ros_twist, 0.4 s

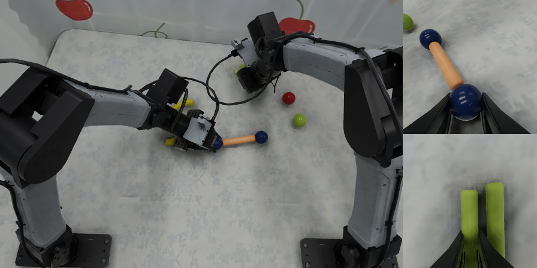R 448 -114 14, 29 21 -93, 57 -82 0, 16. L 261 -18 19, -19 -79 -58, -90 38 -23, 34. Camera -11 2 696, 40 2 -92, 2 -100 -1

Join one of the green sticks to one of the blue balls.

right_twist: {linear: {x: 0.005, y: 0.006, z: 0.100}, angular: {x: 0.05, y: -0.08, z: 0.00}}
right_gripper: {position: 0.000}
left_twist: {linear: {x: 0.000, y: 0.000, z: 0.016}, angular: {x: 0.00, y: 0.00, z: 0.00}}
left_gripper: {position: 0.000}
